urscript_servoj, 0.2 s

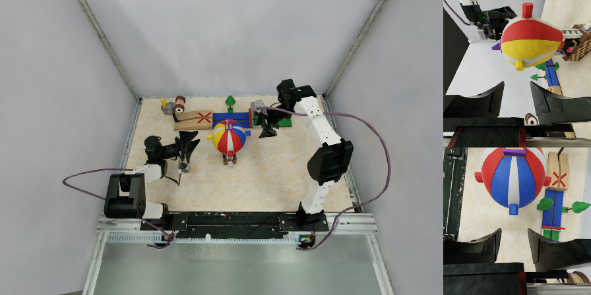R joints 14 107 108 -81 -47 -79, 348 -119 228, -5 75 -66, 99 10 3, 61. L joints -1 80 26 53 75 92, 318 153 219, 26 -97 0, 1 0 -100, 61. Camera -156 12 972, 49 4 -87, 1 -100 -4
servoj([0.2383, 1.8619, 1.8934, -1.4054, -0.8232, -1.3742]) # right
rq_move(81) # right
servoj([-0.0095, 1.4036, 0.4465, 0.9273, 1.3083, 1.6131]) # left
rq_move(81) # left

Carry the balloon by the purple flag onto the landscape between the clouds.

servoj([0.2166, 1.8870, 1.9573, -1.4847, -0.8489, -1.4003]) # right
rq_move(80) # right
servoj([0.0230, 1.3727, 0.4213, 0.8734, 1.3442, 1.6514]) # left
rq_move(80) # left
